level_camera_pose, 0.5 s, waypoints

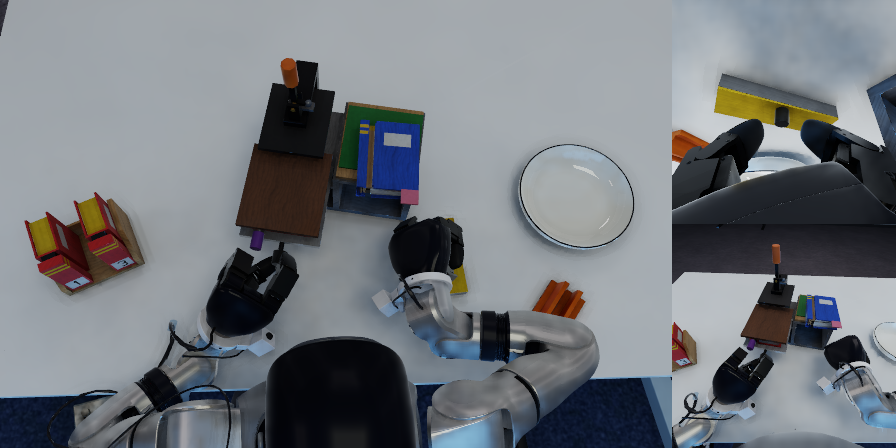R 151 798 258, 48 83 26, -49 1 87, 30, tips -13 65 129, -14 103 127, -49 43 59. L -80 758 235, 42 25 88, 65 -75 -10, 19, tips 6 69 125, 8 96 132, 46 40 57. Camera 849, 0 93 36, 100 0 0
R538699315548583526451501587030t500500500i500500500m500500500 L480689309542525588565425490019t500500500i500500500m500500500

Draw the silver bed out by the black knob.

R538699315549583526451501587036t500501500i500499500 L479689303542524588565425490008
